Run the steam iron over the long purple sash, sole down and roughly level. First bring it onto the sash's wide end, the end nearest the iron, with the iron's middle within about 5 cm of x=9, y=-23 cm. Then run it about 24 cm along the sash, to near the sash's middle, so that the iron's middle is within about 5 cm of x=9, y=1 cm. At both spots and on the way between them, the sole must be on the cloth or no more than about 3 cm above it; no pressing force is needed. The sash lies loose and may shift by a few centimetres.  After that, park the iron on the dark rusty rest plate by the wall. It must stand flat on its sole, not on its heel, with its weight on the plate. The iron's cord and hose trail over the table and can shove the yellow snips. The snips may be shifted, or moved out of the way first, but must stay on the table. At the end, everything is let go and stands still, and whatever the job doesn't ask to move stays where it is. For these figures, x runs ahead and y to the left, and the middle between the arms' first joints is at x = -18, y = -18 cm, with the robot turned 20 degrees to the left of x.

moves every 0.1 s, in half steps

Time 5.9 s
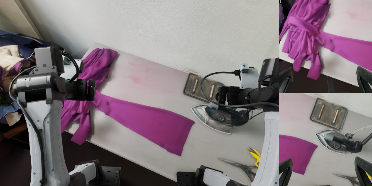C561 R586631321504588547600498495098 L449632327503589546600499496098

R504506501499494498460
R507512502498490494460
R513524502499480490477
R519530506500472487500
R526536508501462483500
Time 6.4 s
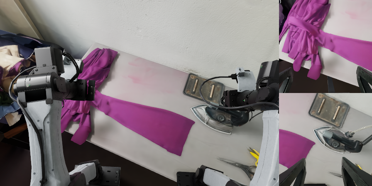C561 R588637320504590543600494504057 L449632327503589546600499496098

R525532513504454482500
R526532515508450478500
R526530515508448478500
R525530517508446478500
R525528517508446478500
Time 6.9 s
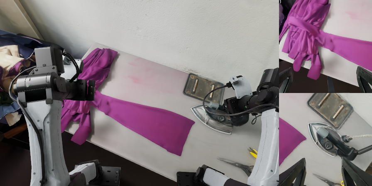C561 R594646320502591541594485529057 L449632327503589546600499496098

R525532517507446477500
R527536516505446477500
R527538518505446477500
R529540518506446479500
R528544520504446480500
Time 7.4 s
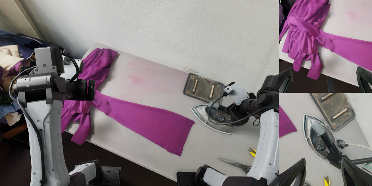C561 R599655320502592540579474555057 L449632327503589546600499496098

R527544518502446480500
R525542519502448480500
R525538517503452482500
R520530515504460486500
R515524514503466489500
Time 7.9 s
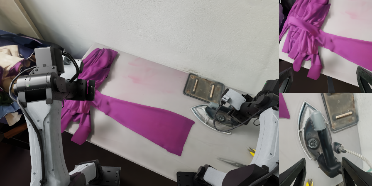C561 R604663322501592539559468574057 L449632327503589546600499496098

R512520511503470491500
R510520509502474493500
R509520508503478495500
R504516507501482497500
R504516507501484497500
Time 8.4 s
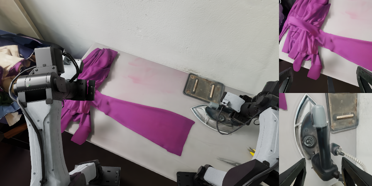C561 R606666322502592539547465581057 L449632327503589546600499496098

R504518507501484497500
R506518504500486500500
R503514503500490500500
R499508504501492502500
R497506503501494504500
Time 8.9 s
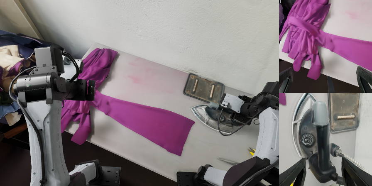C561 R608667323502592539541464584057 L449632327503589546600499496098

R497506503
R497506503
R497504503
R496502501
hold
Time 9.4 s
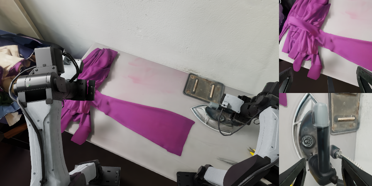C561 R607668323500592539541464584057 L449632327503589546600499496098

hold
hold
hold
R502514506
R504530511
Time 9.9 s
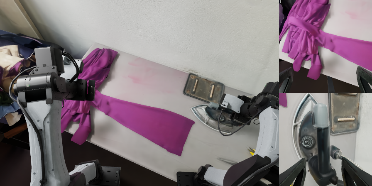C561 R607669323499592539541464584057 L449632327503589546600499496098

R504548520
R507558527501502497500
R508552531
R511542532505504496500
R508528531504504494500
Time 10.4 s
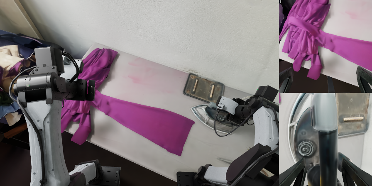C561 R608680326498592538542466584057 L449632327503589546600499496098

R505522528504502494500
R503514520
R503510514
R501506508501504497485
R500504506499504498485
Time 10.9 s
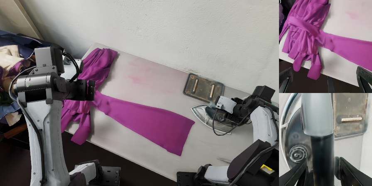C561 R609683328499592540541464584046 L449632327503589546600499496098

R499502504497504499492
R499500504
R499500504
hold
R503498501499502496460
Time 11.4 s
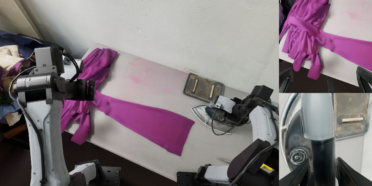C561 R608683329500592539542464584036 L449632327503589546600499496098

R503496501501500497460
R503496501500502500471
R502496499500502500471
R502496499500502500471
R502482499503502495490
R504468499503502491490
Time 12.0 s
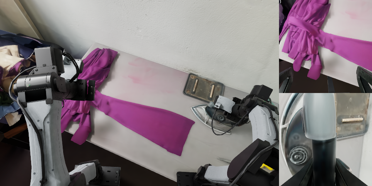C561 R608683329501592539540464584029 L449632327503589546600499496098

R504454499504502486490
R504440501506502481490
R504442501507502483490
R504442501508502487490
R504444501509502490490
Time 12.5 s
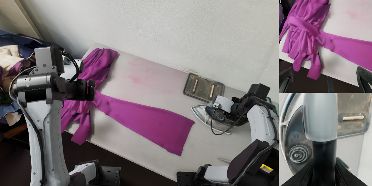C561 R608683329505593537539464585029 L449632327503589546600499496098

R504444501511502490490
R503444501511500490490
R503444501511500490490
R503444503511500490490
R506446511514498491490
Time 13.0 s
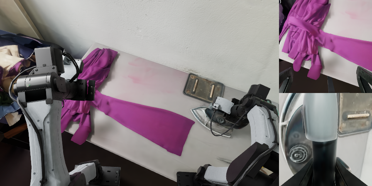C561 R607682325505595532542469585029 L449632327503589546600499496098

R510450524518496490490
R515452537523494488490
R520454548525494487490
R521456550527494487490
R521460550526496489490
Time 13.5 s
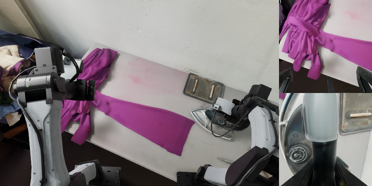C561 R607680323505595531541469586029 L449632327503589546600499496098

R517468543524496490490
R515478537518496492490
R513484532515496495490
R509488527513498496490
R508490523511498496490
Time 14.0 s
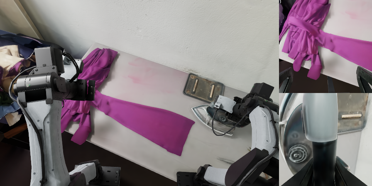C561 R608677326507593537539464584028 L449632327503589546600499496098

R508492518509500497490
R507494515508500497490
R505496509
R504498505
hold
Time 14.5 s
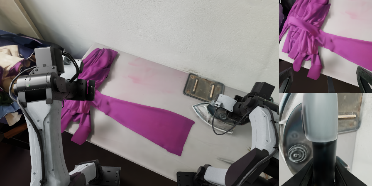C561 R609677328508591540538460583028 L449632327503589546600499496098

hold
hold
hold
hold
hold
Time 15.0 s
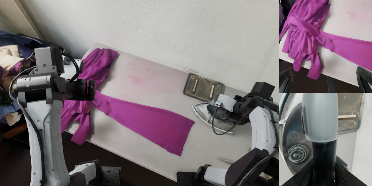C561 R609677328508591540538460583028 L449632327503589546600499496098

hold
R486502496
R470504491499500498490
R442506479
R420512468497500497490
R428520463494500500490
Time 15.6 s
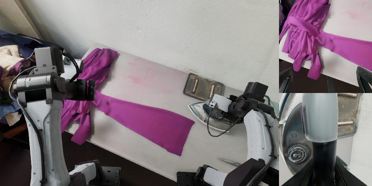C561 R600674328508590543535456583028 L449632327503589546600499496098

R431528458489504499490
R436534454488508496490
R444536453487510492490
R438534453489510491490
R438532453489512491490
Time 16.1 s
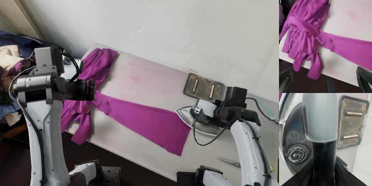C561 R584675323506590543531457585028 L449632327503589546600499496098

R454532458490514489490
R456534456489516487490
R457536453490518482490
R469536458489518480490
R467534458492518477490
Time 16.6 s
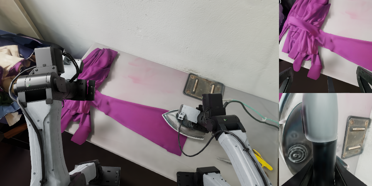C561 R567675317504590544529457586028 L449632327503589546600499496098

R468532462494522475490
R485530469497522472490
R484526484499524471490
R485524501502526468490
R508524506502524463490
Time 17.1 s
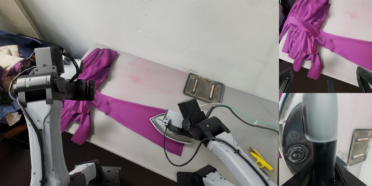C561 R551677313503591542528458587028 L449632327503589546600499496098

R502516525505524465490
R496500544510524467490
R505492547514522466490
R492488553516520467490
R487488555518518466490
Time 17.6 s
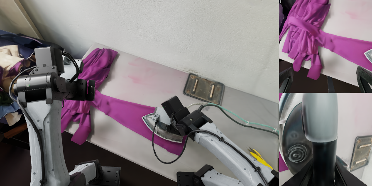C561 R541678316504591541530459586028 L449632327503589546600499496098

R501494546515518463490
R497498547515516463490
R493496549517516463490
R508496542514516460490
R501494546516516461490
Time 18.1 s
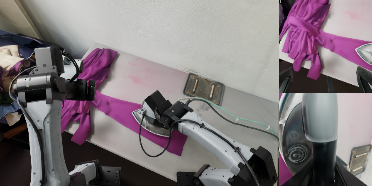C561 R528677323504591542531459586028 L449632327503589546600499496098

R495490548519516462490
R510492543518518460490
R505492545518516460490
R501492546518516460490
R516494541518516458490
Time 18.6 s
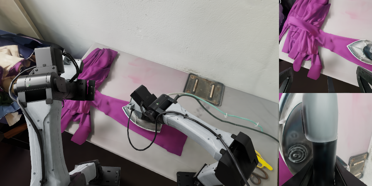C561 R515676328502590543531459585028 L449632327503589546600499496098

R507492546520516458490
R503490546520516459490
R516490541520516458490
R512488542522516459490
R512486542522516459490
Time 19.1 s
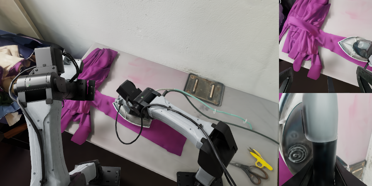C561 R503675334501590543532459585028 L449632327503589546600499496098

R527486542521516457490
R541486541521516457490
R580482537521516455490
R611478535518516454490
R639472536516516453490
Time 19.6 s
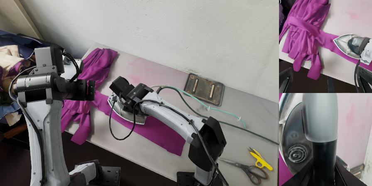C561 R498674337501590544532458585028 L449632327503589546600499496098

R661466539514516455490
R647466531515516457490
R637462517516514459490
R636460509514512460490
R642460507511510463490
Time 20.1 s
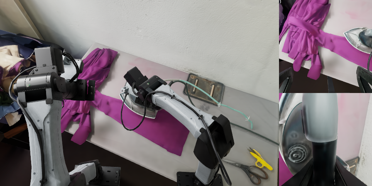C561 R512672344505590544534457584028 L449632327503589546600499496098

R648464507509510465490
R659470514509514465490
R667476520509516463490
R658482519507514464490
R653486516506514468490
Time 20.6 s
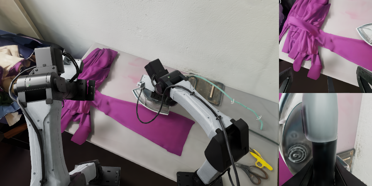C561 R530669350508590543536458583028 L449632327503589546600499496098

R645488512505512471490
R634488510504510473490
R632486511504510473490
R632486511504510473490
R628486510504510475490
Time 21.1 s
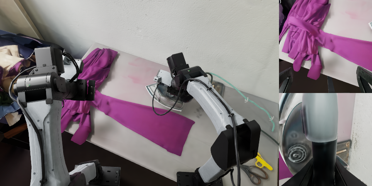C561 R548669355509591541538459583028 L449632327503589546600499496098

R630486509504510475490
R630484509502510476490
R621484508503510478490
R620482511503508478490
R615480516504508480490
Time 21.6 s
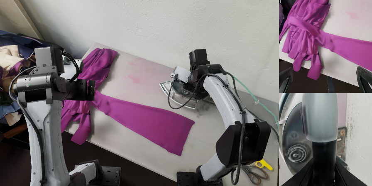C561 R567669358511591539541460582028 L449632327503589546600499496098

R609478523504506482490
R608476531504506482490
R609478537504506482490
R603488535501506483490
R606502532497504484490
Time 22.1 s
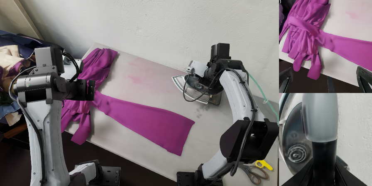C561 R583665364511589543544457579028 L449632327503589546600499496098

R606508528495504485490
R582510519495502485490
R577508516495502485490
R576506519497500486490
R568516521498500488490
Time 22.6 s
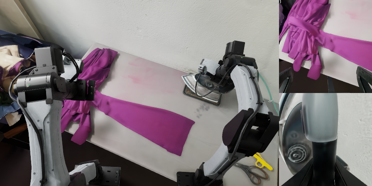C561 R597667368512590541544458579028 L449632327503589546600499496098

R556528523500500487490
R542542518500500487490
R532550513500502487490
R523556511501502489490
R518562509497502492490
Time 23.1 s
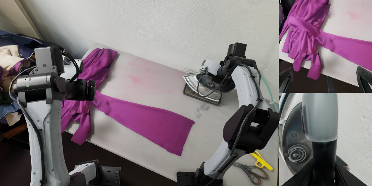C561 R600672370511590542543457580028 L449632327503589546600499496098

R516562503496502495490
R515552501496502493490
R515548501496502493490
R515544501496502493490
R515546501496502495490
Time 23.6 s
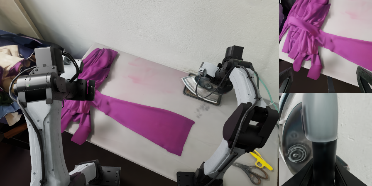C561 R600676371510590541543459580028 L449632327503589546600499496098

R515548499496502495490
R512552498494502496490
R511554496492500496490
R513550496492502496490
R513542496494502494490
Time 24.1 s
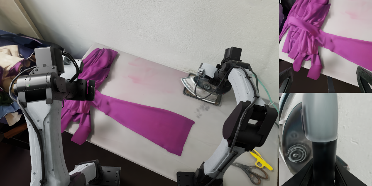C561 R599679371508591541543459581028 L449632327503589546600499496098

R515538495494502494490
R515538495494502494490
R515538493494502494490
R515538495494502494490
R515536495494502494490
R515536495496502493490
R513536496496502493490
R513532494494502496490
R516530490492504494490
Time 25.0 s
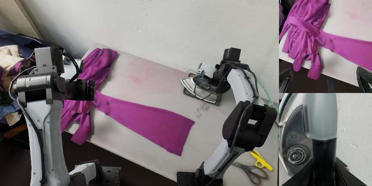C561 R598680372508590543541458581028 L449632327503589546600499496098

R517528488492506496490
R517528488492506496490
R515528489492504496490
R515528489491506497490
R515526489491506497490
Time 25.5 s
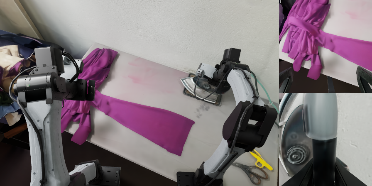C561 R598680372508590544541457580028 L449632327503589546600499496098

R515526489491506497490
R515526489491506497490
R515526489491504497490
R515526489491504497490
R515526489491504497490
R513526489491504497490
R513526489491504497490
R515526489491504497490
R515526489491504497490
R513526489491504497532
R513526489491504497532
R513526487491506497528
R486538471482502508500
R480534471482500510500
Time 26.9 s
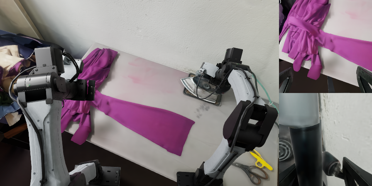C561 R604679375516587547540451577060 L449632327503589546600499496098

R476530472483498512500
R471526472483498512500
R467508465484496514500
R466490456483496512500
R465458440485498511500
R460426425485498511500
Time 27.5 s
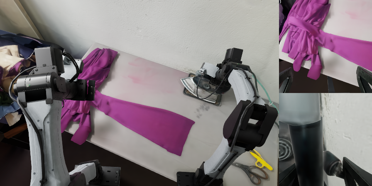C561 R604679373515588545541453578060 L449632327503589546600499496098

R458396413484498510500
R460374412488498508500
R463382426492498507500
R464406430492498507500
R468448441488496508500
